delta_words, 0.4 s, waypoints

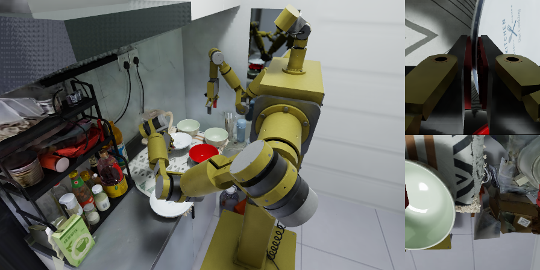R 61 659 1233, -1 100 -1, 40 1 92, 83. L -164 742 958, 20 74 64, 21 -67 71, 4. Camera 830, 0 56 83, 100 0 0

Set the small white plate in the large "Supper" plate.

R right 0 tipaway 0 L left 39 up 18 near 140 cw 2 close 4
